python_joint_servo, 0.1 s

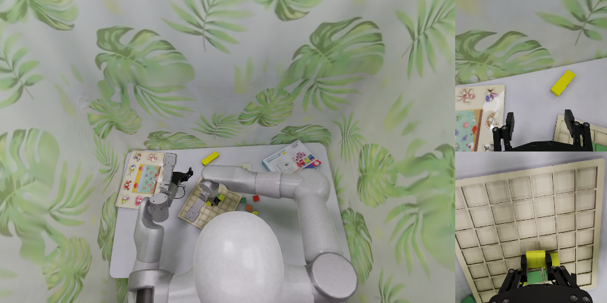R joints 73 3 -101 -75 -3 18 68, 358 92 42, -3 10 -99, 58 81 6, 24. L joints 6 20 4 -125 -31 61 11, 463 202 174, 79 -16 -59, -18 -98 3, 71. Camera 6 23 1216, 45 -2 -89, -6 -100 -1
right.servo_j([1.272, 0.056, -1.764, -1.313, -0.051, 0.320, 1.182])
right.gripper.move(0.024)
left.servo_j([0.101, 0.344, 0.069, -2.178, -0.539, 1.061, 0.193])
left.gripper.move(0.071)

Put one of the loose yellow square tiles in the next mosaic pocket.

right.servo_j([1.280, -0.037, -1.811, -1.211, -0.038, 0.247, 1.153])
right.gripper.move(0.017)
